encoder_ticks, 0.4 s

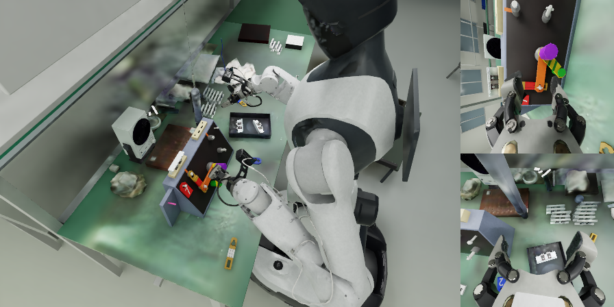R joints -88 -75 90 -126 -73 1 63, 463 -228 207, 81 16 -56, 17 -98 -3, 120. L joints 121 -58 -79 -136 132 -26 -13, 314 149 165, 74 -43 -52, -63 -17 -76, 53. Camera 48 628 995, 26 -56 -79, -91 -41 0
1045,1192,3069,619,1216,2059,2761,120,3419,1388,1147,505,3555,1753,1899,53

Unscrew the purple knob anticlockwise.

1045,1192,3069,619,1216,2059,2761,120,3373,1418,1248,524,3673,1768,1906,52
